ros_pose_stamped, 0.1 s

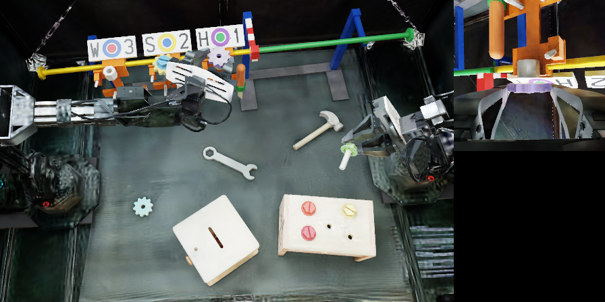R -17 -243 266, -7 79 -61, -43 -58 -69, 25. L 206 22 294, 81 -39 -44, 45 89 3, 50. Camera -309 23 1003, 37 -1 -93, -6 -100 -2
right_pose: {position: {x: -0.0172, y: -0.2430, z: 0.2665}, orientation: {x: -0.879, y: 0.185, z: 0.129, w: 0.421}}
right_gripper: {position: 0.0250}
left_pose: {position: {x: 0.2056, y: 0.0218, z: 0.2939}, orientation: {x: 0.202, y: 0.823, z: -0.110, w: 0.519}}
left_gripper: {position: 0.0501}

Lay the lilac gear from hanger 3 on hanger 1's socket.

right_pose: {position: {x: -0.0200, y: -0.2409, z: 0.2597}, orientation: {x: -0.883, y: 0.186, z: 0.133, w: 0.410}}
right_gripper: {position: 0.0000}
left_pose: {position: {x: 0.2044, y: 0.0209, z: 0.2914}, orientation: {x: 0.205, y: 0.824, z: -0.111, w: 0.517}}
left_gripper: {position: 0.0100}
